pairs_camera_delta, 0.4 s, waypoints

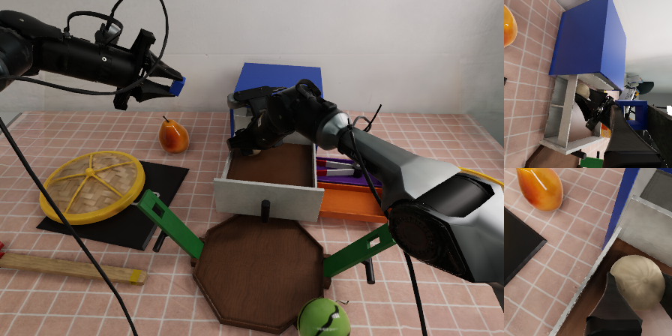R -1 -51 674, -28 21 93, 90 -27 34, 42. L -147 -155 546, 72 5 69, 54 -66 -52, 28. Camera 510, 1 -74 -67

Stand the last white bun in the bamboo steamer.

R: position x=+5 y=-39 z=-45 grip=-5 | L: position x=+0 y=+0 z=+0 grip=-6
